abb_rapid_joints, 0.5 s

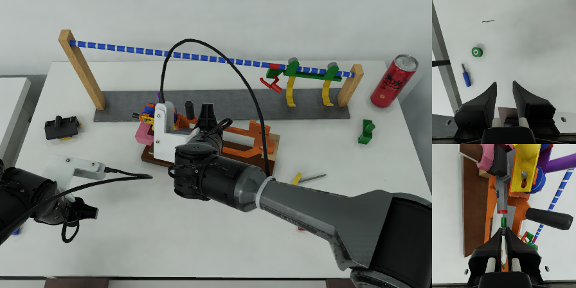R joints 60 110 -83 -49 56 -2, 337 15 149, 70 -7 -71, 71 -4 71, 6. L joints -10 70 -31 13 47 -13, 197 310 72, 17 19 -97, -8 -98 -20, 29. Camera -4 -7 705, 50 2 -87, 1 -100 -1
T_ROB_R: MoveAbsJ [59.8,110.1,-82.5,-48.8,55.9,-2.2], vmax, fine, tool0;
T_ROB_R: g_MoveTo 5.6;
T_ROB_L: MoveAbsJ [-9.8,70.4,-30.6,13.5,47.2,-13.2], vmax, fine, tool0;
T_ROB_L: g_MoveTo 28.9;

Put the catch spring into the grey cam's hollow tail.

T_ROB_R: MoveAbsJ [60.4,110.9,-83.4,-49.1,56.2,-2.8], vmax, fine, tool0;
T_ROB_R: g_MoveTo 0.0;
T_ROB_L: g_MoveTo 29.6;
